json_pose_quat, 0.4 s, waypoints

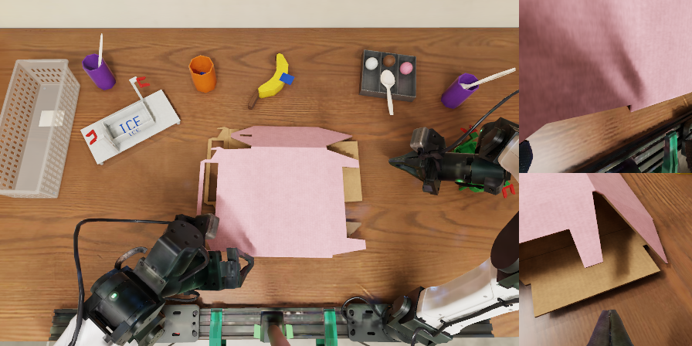R 323 -263 101, 30 78 -55, 93 -37 -1, 0. L 114 85 100, 21 -60 -77, -2 -79 61, 92. Camera 61 33 788, 33 -1 -94, 0 -100 1
{"right": {"position": [0.323, -0.263, 0.101], "rotation": [0.272, -0.730, -0.493, -0.388], "gripper": 0.000}, "left": {"position": [0.114, 0.085, 0.100], "rotation": [0.324, 0.940, 0.026, 0.105], "gripper": 0.092}}

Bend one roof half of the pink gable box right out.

{"right": {"position": [0.322, -0.263, 0.101], "rotation": [0.272, -0.730, -0.493, -0.387]}, "left": {"position": [0.140, 0.084, 0.080], "rotation": [0.332, 0.927, 0.051, 0.165]}}
